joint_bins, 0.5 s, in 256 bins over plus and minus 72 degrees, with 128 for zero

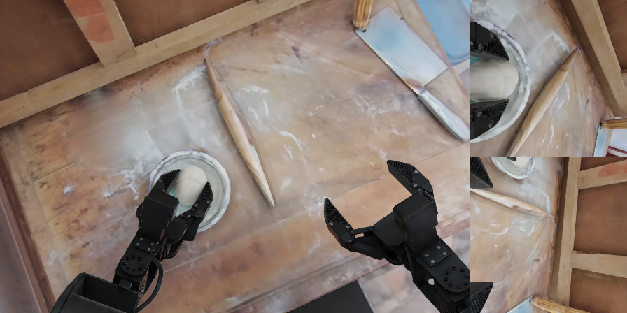R joints 59 -11 -3 -143 -6 24 0, 276 -235 199, 82 9 -57, 14 -99 4, 108. L joints -4 29 -44 -96 16 23 -5, 393 4 56, 55 -59 -60, -73 -68 0, 53. Camera 188 5 1090, 21 -9 -97, -39 -92 0

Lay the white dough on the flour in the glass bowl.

128 128 128 128 128 128 128 255 128 128 128 128 128 128 127 173
